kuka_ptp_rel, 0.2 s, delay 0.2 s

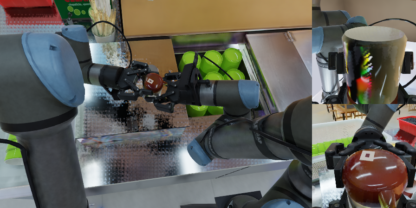R joints -58 -111 -144 44 120 -17, 427 -47 248, 38 81 -44, 91 -42 0, 63. L joints -90 -135 -88 -172 30 30, 424 -54 297, -41 -88 26, 91 -42 0, 65. Camera 91 22 855, 42 -12 -90, -13 -99 7

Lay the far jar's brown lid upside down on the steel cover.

R: PTP_REL {A1 0.02, A2 -0.01, A3 0.04, A4 0.05, A5 0.04, A6 -0.02}
R: GRIP(22.1)
L: PTP_REL {A1 -0.06, A2 0.89, A3 0.17, A4 -1.13, A5 -0.13, A6 0.09}
L: GRIP(25.2)
